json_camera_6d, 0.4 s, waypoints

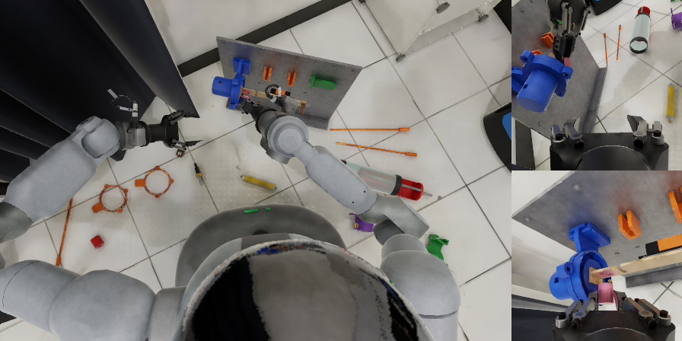R -32 -209 999, -36 -46 81, 81 29 52, 22. L -173 -128 1016, 74 -16 66, 2 98 22, 71. Camera 1268, 0 -18 -98
{"right": {"position": [-0.032, -0.209, 0.999], "rotation": [0.470, -0.842, -0.263, 0.806, 0.288, 0.517], "gripper": 0.022}, "left": {"position": [-0.173, -0.128, 1.016], "rotation": [0.676, 0.144, -0.723, 0.023, 0.976, 0.216], "gripper": 0.071}}

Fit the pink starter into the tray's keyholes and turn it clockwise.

{"right": {"position": [-0.030, -0.214, 1.002], "rotation": [0.481, -0.833, -0.275, 0.797, 0.284, 0.533], "gripper": 0.000}, "left": {"position": [-0.173, -0.128, 1.016], "rotation": [0.676, 0.145, -0.723, 0.023, 0.976, 0.217], "gripper": 0.071}}
